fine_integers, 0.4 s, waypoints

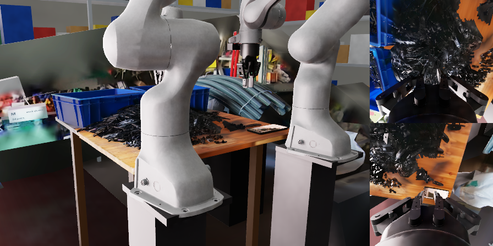R 322 -319 192, -1 1 -100, 16 -99 -1, 30. L 509 -36 153, 17 2 -99, -97 -15 -17, 32. Camera -635 662 337, 80 -56 -23, -57 -82 0
32195,-31918,19225,-31244,-2512,84,2993,50923,-3551,15266,-22862,19530,-1716,3188

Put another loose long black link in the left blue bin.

32201,-31932,19230,-31245,-2517,92,2981,43348,-9058,10576,-22934,19434,-1722,3235
